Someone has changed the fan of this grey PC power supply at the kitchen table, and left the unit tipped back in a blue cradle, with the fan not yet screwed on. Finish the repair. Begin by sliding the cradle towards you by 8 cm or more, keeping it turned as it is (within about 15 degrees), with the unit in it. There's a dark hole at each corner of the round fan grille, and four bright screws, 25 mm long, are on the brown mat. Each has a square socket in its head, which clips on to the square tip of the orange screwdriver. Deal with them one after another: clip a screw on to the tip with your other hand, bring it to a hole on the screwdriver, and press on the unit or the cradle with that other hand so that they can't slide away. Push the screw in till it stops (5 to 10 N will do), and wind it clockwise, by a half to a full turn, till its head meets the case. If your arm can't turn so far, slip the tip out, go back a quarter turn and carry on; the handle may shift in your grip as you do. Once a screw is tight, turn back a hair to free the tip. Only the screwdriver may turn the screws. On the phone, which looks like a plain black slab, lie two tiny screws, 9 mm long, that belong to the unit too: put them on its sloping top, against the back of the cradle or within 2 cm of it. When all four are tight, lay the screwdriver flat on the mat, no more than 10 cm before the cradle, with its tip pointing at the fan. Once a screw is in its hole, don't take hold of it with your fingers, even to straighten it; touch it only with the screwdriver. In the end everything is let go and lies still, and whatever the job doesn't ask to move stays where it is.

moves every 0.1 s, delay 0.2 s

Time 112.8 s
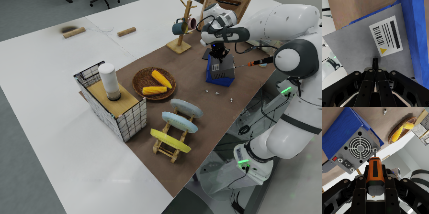C556 R652635422416551520450442436025e795564399 L618657446552584488431550552000e627565349

R500502498 L508506496498502498500
R500502498 L508506496498502498500
R500502498 L508506496498502498500
R500502498 L508506496498502498500
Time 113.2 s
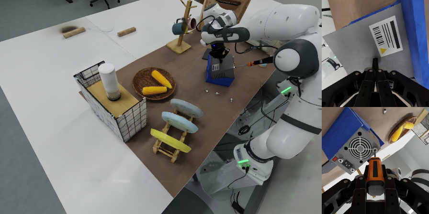C556 R652635422416551520449442436025e795564399 L618657446552584488431550552000e627565349

R500502498 L508506496498502498500
R500502498 L508506496498502498500
R500502498 L508506496498502498500
R501501498505497498490 L508507496498502498500
R501500498512494498490 L508506496498502498500
R504499497512494498490 L508506496498502498500
R507497497510495499490 L508506496498502498500
R512494496507497500490 L508507496498502498500
R517490495506498500490 L508506496498502498500
R517490495505498500490 L508506496498502498500
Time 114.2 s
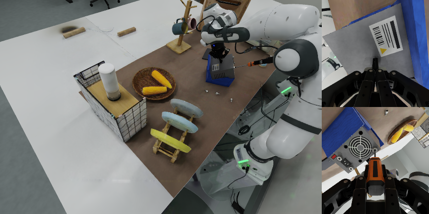C556 R652635421416551520451447431025e796564399 L618657446552584488431550552000e627565349

R516491496505498500490 L508506496498502498500
R513492497504498500490 L508506496498502498500
R511493498504498500490 L508506496498502498500
R510493498504499500490 L508506496498502498500
